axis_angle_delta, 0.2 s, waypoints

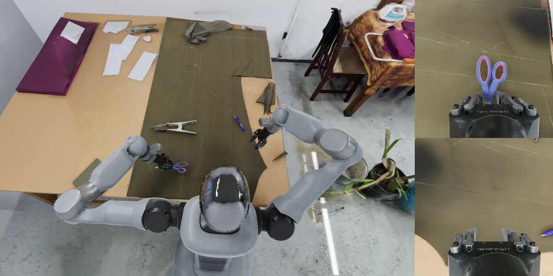R 468 -191 100, -7 36 -93, 98 18 0, 51. L 326 250 58, 6 -49 -87, -99 -13 1, 26. Camera -182 39 1267, 51 2 -86, 5 -100 1

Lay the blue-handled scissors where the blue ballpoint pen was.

right position: 0.2 -3.4 -0.4; rotation: -0.28 -0.05 0.96 3.7; gripper: 5.0
left position: -2.3 2.1 0.0; rotation: 0.04 -0.20 0.98 2.5; gripper: 0.0
